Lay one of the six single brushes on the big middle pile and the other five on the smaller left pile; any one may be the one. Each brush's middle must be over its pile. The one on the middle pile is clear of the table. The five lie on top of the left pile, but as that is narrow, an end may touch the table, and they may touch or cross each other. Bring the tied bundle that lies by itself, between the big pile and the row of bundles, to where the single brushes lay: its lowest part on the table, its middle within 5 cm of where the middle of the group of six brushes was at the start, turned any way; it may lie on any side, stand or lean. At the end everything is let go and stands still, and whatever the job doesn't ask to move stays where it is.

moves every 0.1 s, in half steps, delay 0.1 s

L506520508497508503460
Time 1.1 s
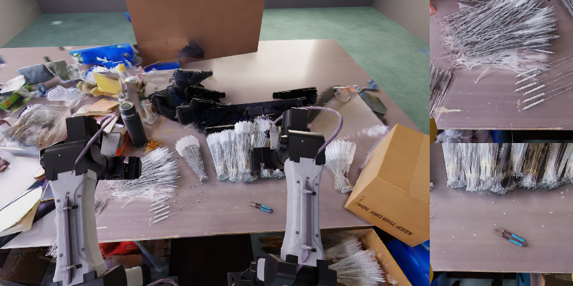C549 R545641347496588546600503504094 L430637340497588548600501504094

L514540514493516504460
L522564523488532507460
L531578531485548513460
L537592534479562515471
L537596534476570518491
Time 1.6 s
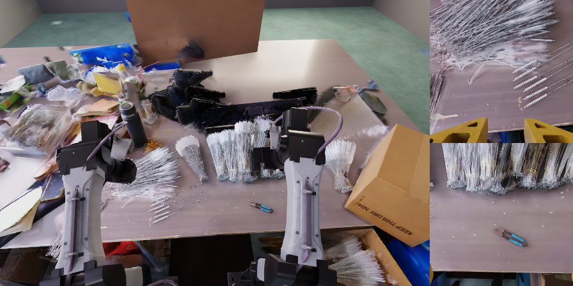C549 R545641347496588546600503504094 L433649343501592540599504489019

L536592533476576518500
L534588531476580518500
L533586530476582518500
L532588528476584518500
L529594528476584518500
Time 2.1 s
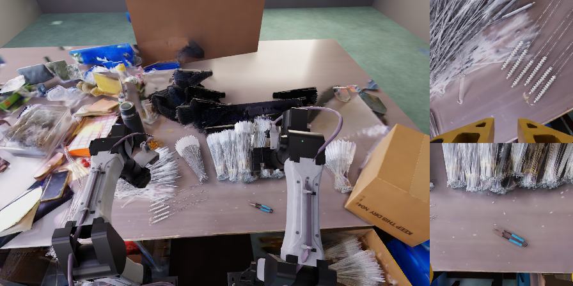C549 R545641347496588546600503504094 L440669349507598518584504445014

L528600526476582518500
L523604525479576518500
L522606523482570515500
L517596517488550510500
L515586511492534506500
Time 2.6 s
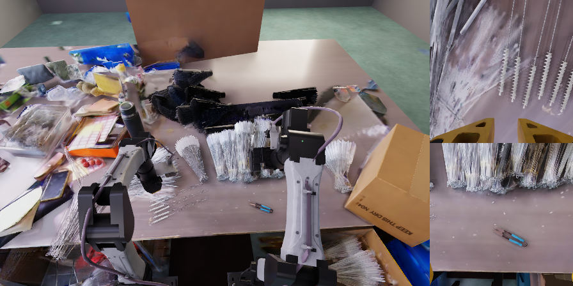C549 R545641347496588546600503504094 L445691354502600499550498414014

L511568507495520504500
L510556505497512503500
L507542502498508501500
L508532501498506501500
L508518501
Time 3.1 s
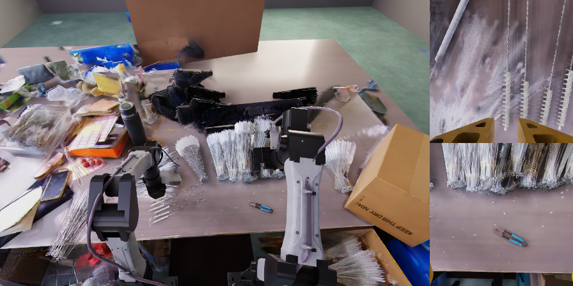C549 R545641347496588546600503504094 L446703355500600496542497409014

L507512502
L507508502
L508506504
L508506504
L507506505
L507506505
L507506505
L507506505
L507506505
L507504502
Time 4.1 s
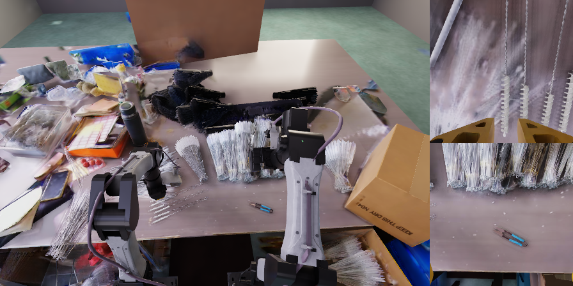C549 R545641347496588546600503504094 L446705355499600496541496409014

L504502502
hold
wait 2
L501506502
L503512503
L504522502
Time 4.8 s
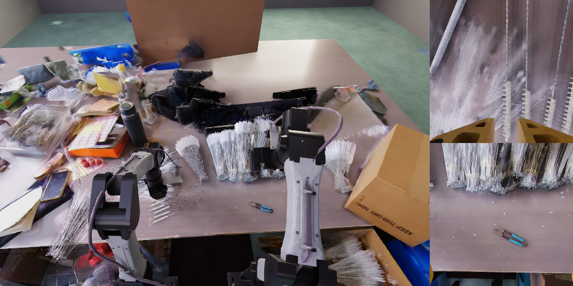C549 R545641347496588546600503504094 L447705355499600497540497408014

L504526499
L503528497
L502526499
L502522499
L500518497
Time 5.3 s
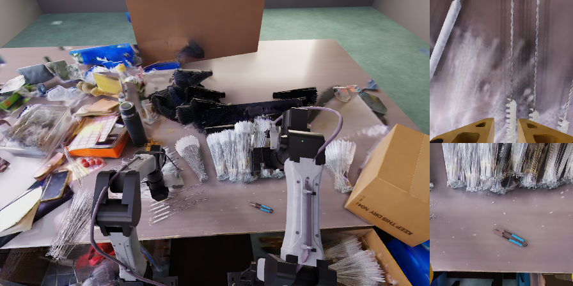C549 R545641347496588546600503504094 L447711356499600497539497408014

L500512497
L500510497
L500502497
L502498496
L500498497500500500486
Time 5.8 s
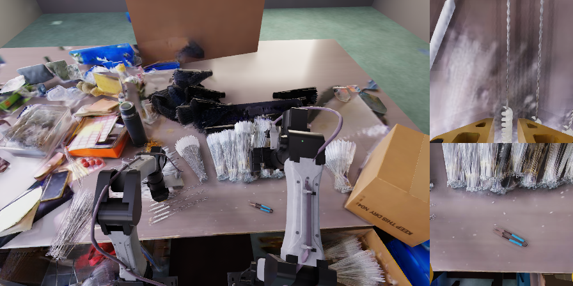C549 R545641347496588546600503504094 L447712356499600496539497408014

L500498497500500500486
L500498497500500500494
L500498497500500500494
L500498497500500500494
L491470502505500496494
L481442505511500491494
L463412518517506483494
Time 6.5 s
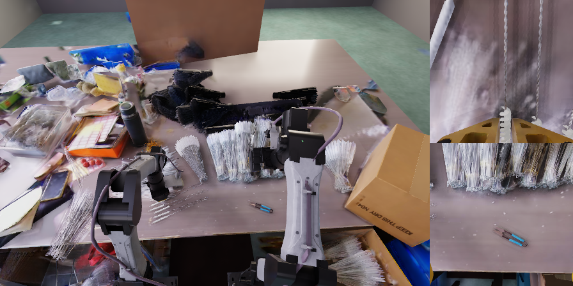C549 R545641347496588546600503504094 L447712356499600496539497408007

L447390534523510475494
L430400556522510476494
L422416566517510480494
L416436574512508487494
L411458578508506491494
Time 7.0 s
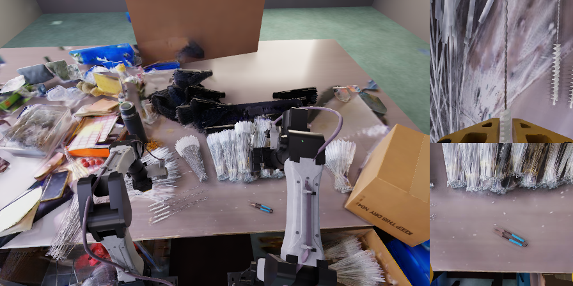C549 R545641347496588546600503504094 L433696361508600501536498407007

L409476582508506494494
L407484586509504495494
L417498578507504496494
L427512569504502499494
L447520552504502502494
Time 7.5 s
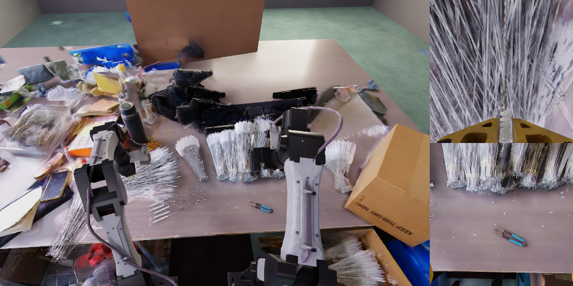C549 R545641347496588546600503504094 L415695376510600501534498406007

L457524542507500505494
L473526518501500504494
L480528501497498503494
L487518500
L493512501500500500494
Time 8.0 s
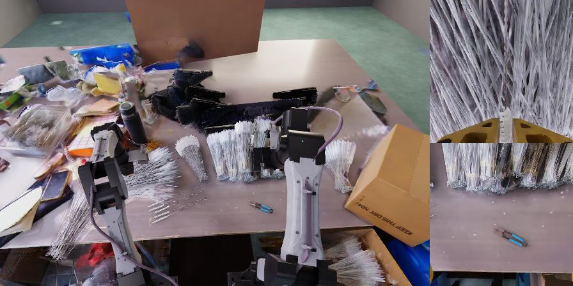C549 R545641347496588546600503504094 L412701380509600499532497405007

L494510500
L494508500
L493506498
L492506499
L492506499
L492506499
L492506499
L492504499
L492504499
L492504499
L492504499
L492504499
L492504499
L492504499500496500516
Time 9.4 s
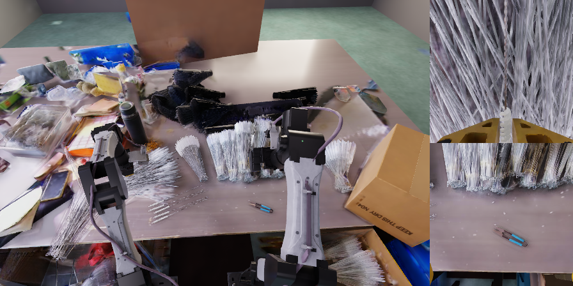C549 R545641347496588546600503504094 L412702380508600499532497405007

L492504499500496500516
L492504499499496498512
L492504499
L492504499
L493504501
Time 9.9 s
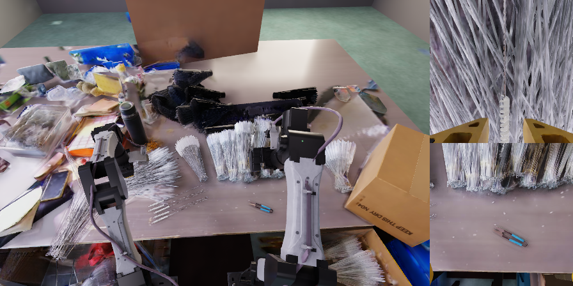C549 R545641346496588546600503504094 L412702380508600499532497405022

L501476489502496499500
L509448479
L532434457504496502500
L553418442510494505500
L579424423512490508492
L593440411509484508492
L598462396504480507500
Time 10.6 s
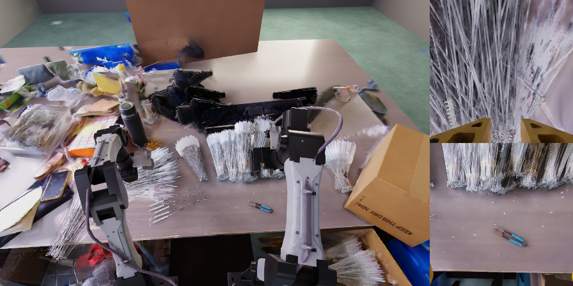C549 R545641346496588546600503504094 L422694367506600498531496405017

L595476396502476509500
L593492396502474509500
L591502397504472507500
L579514410504474505500
L567522425504476505500
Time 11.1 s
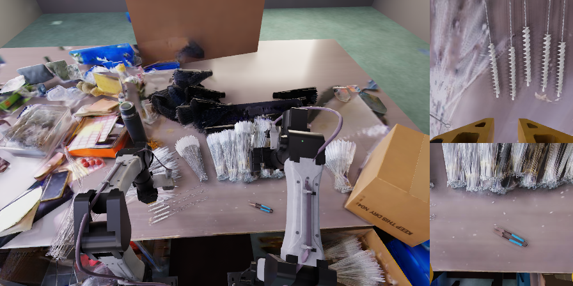C549 R545641346496588546600503504094 L444694343501600497536497407015

L545530451504480502500
L531534466503482500500
L513530484503484500500
L506526492500488500500
L503512500501490502500
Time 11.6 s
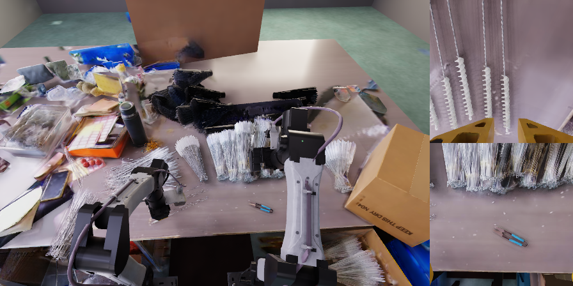C549 R545641346496588546600503504094 L452702333499600496542497409015

L501506502500492500500
L500504500500494500500
hold
hold
L500500503
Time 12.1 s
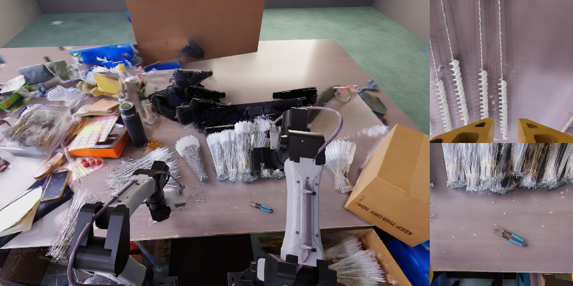C549 R545641346496588546600503504094 L453704333499600496543497410015

L501500504
L500500503
hold
hold
L500506503
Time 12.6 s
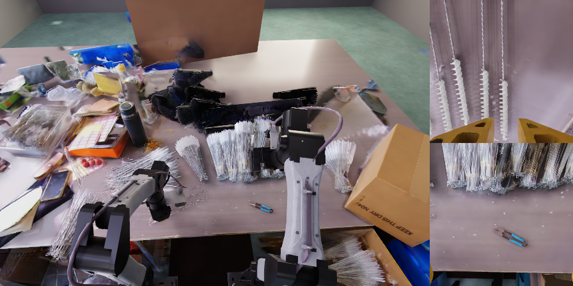C549 R545641346496588546600503504094 L453704333499600497544497410015

L500514503
L500524500
L500528497
L499528496
L500528497
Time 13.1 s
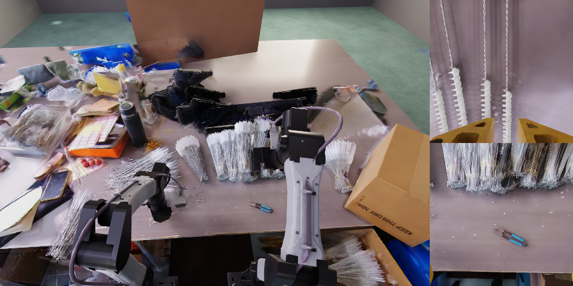C549 R545641346496588546600503504094 L453708334499600498545498411015

L500524497
L500520497
L500514497
L502510499
L502502499
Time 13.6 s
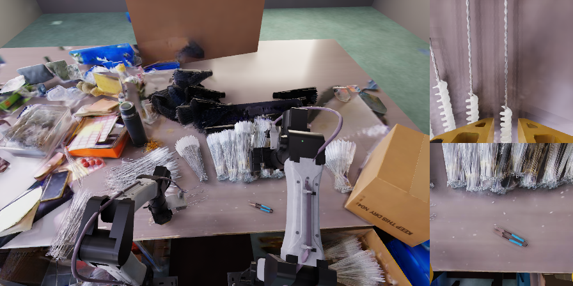C549 R545641346496588546600503504094 L453712333499600497545498411015

L502496499
L502496499498500501486
L502496499498500501486
L500496500500500500494
L501496502500500500494
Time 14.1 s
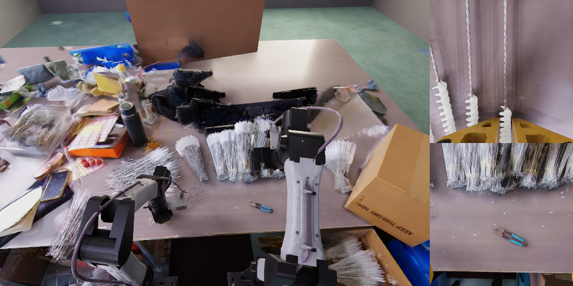C549 R545641346496588546600503504094 L453712333499600497545498411007

L500496500500500500494
L495460512508500494494
L489422525515498487494
L462392529523498481494
L438376539531500474494
L400402527522492479494
L375430519511484485494
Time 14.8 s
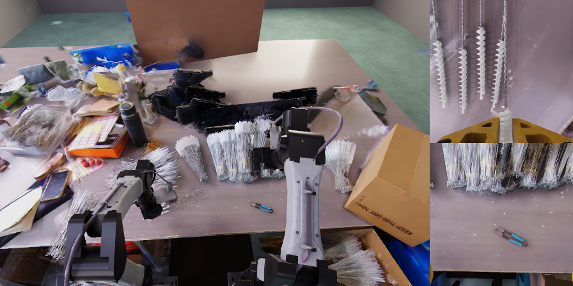C549 R545641346496588546600503504094 L444699334506600502551499414007

L355452515511468491494
L347464511510456494494
L345472505512446495494
L345474502512438495494
L346478497512434495494
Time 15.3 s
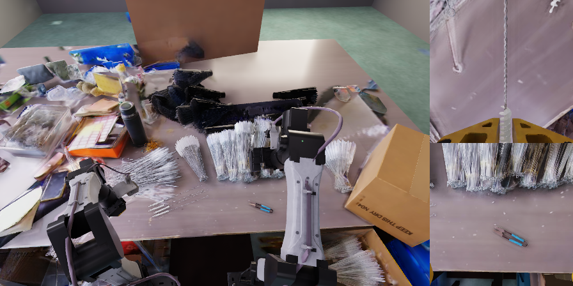C549 R545641346496588546600503504094 L412693334507599508577499436007

L343480494512428498494
L341488488512428498494
L337494483510430499494
L354510485503446500494
L373524486497462503494
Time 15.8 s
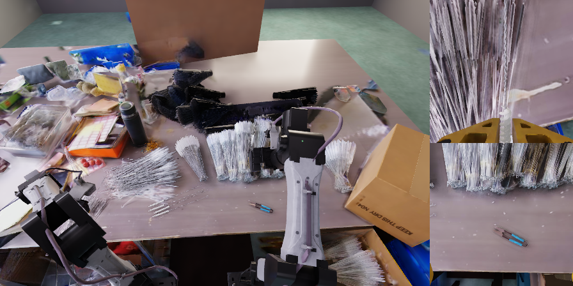C549 R545641346496588546600503504094 L379694329503599512598499478007

L413534493491478505494
L434540493487488506494
L461530497488494505494
L473522499490498506494
L487512498493498504494
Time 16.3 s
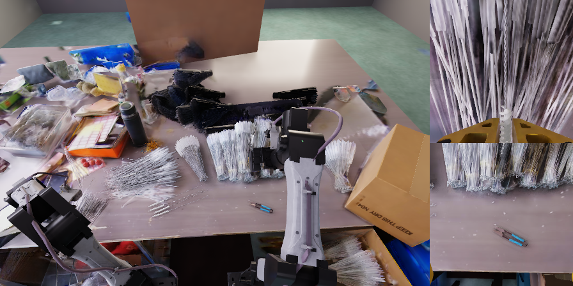C549 R545641346496588546600503504094 L367704327504600503599496489007

L495508494496498501494
L497506497
L499504498
L499504498
L499504498
L499504498
L499504498
L499504498
L499504498
hold
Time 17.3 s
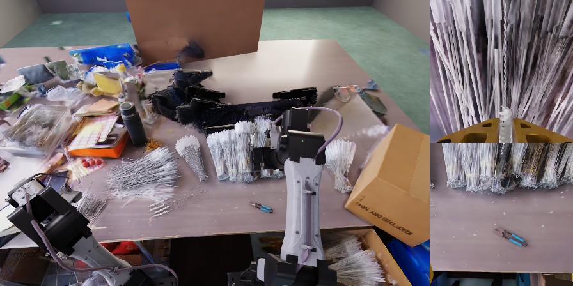C549 R545641346496588546600503504094 L367706327503600501599497490007

hold
hold
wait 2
L500498500500500500514
L499498498500500500509
L498498501500500500506
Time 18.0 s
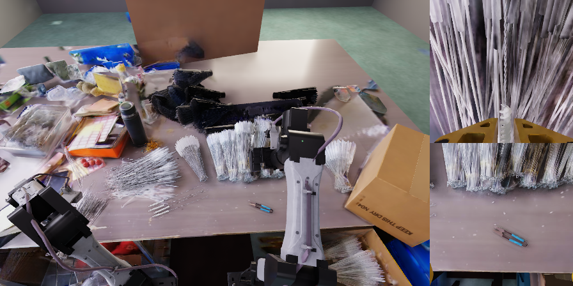C549 R545641346496588546600503504094 L367706327503600501599497490013

L498498501
L497498500
L497498500
hold
L511472501503500503500
L525448502
L565434508503506503500
L595426517504514507500
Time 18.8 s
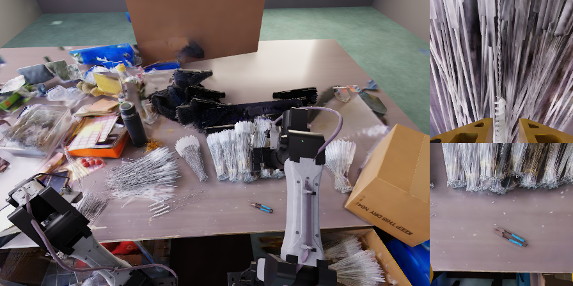C549 R545641346496588546600503504094 L369705326504600500599496491016

L627432524504534507500
L643446524504550505500
L646458518501562504500
L642466516501572504500
L637474513500576503500
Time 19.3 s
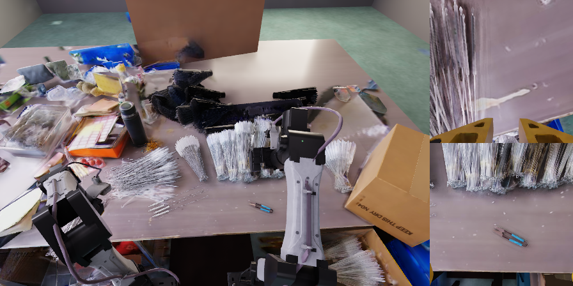C549 R545641346496588546600503504094 L396695331502600500593498464016

L632478511500578503500
L635484512500580503500
L638488512501580504500
L643496515503574503500
L646504518503566503500
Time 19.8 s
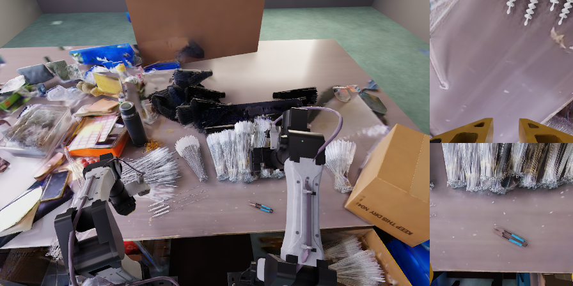C549 R545641346496588546600503504094 L425694335500600498562498422016

L631518513500544500500
L611530511500524500500
L579540504497506500500
L560544499
L533534496497494500500
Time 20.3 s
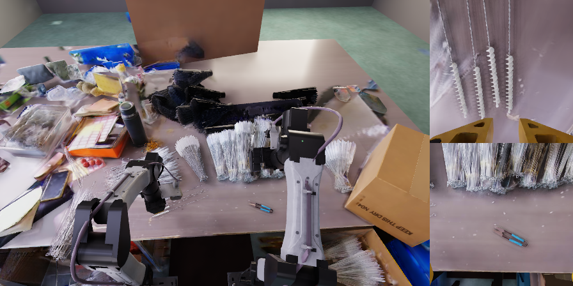C549 R545641346496588546600503504094 L450700339499600498538498407016

L519526495
L508514494
L508506494
L506502495
L506500498
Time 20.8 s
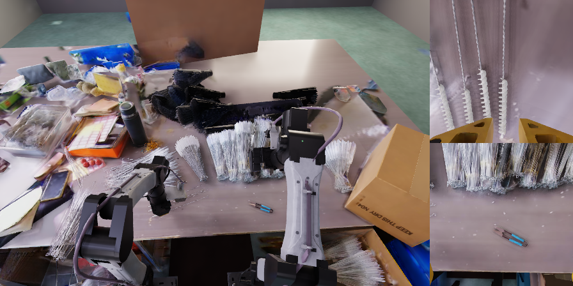C549 R545641346496588546600503504094 L452704338499600497541497409016

L505500496
L505500496
L505500496
L505500496
L505500496
L505500496
L504498499
hold
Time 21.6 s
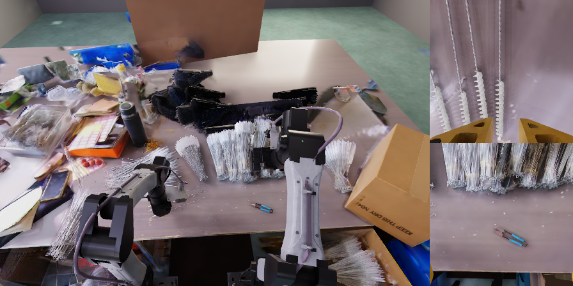C549 R545641346496588546600503504094 L453704338499600496540497409016

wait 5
L500504503
L500512503
L498522501500502500500
L497530497
L497534497
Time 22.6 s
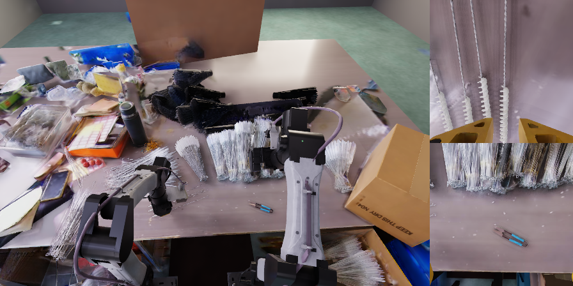C549 R545641346496588546600503504094 L453706339499600499540499408016

L496534495494504500500
L498530494494504500500
L496526493
L498520494
L498516494
